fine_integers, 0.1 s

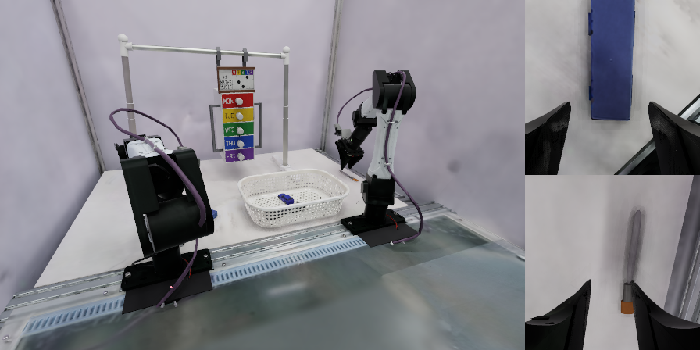R 334 -441 58, 50 8 -87, 5 -100 -6, 38. L 139 260 77, 46 -48 -75, -72 -69 0, 74. Camera -499 243 456, 86 -30 -40, -33 -94 0
33387,-44130,5777,-29688,-546,-7913,3779,13859,26011,7708,24845,-10598,9479,7427

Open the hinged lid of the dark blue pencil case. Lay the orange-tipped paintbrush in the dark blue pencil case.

33883,-45880,6239,-30211,123,-8552,3792,13860,26007,7712,24846,-10594,9479,7478
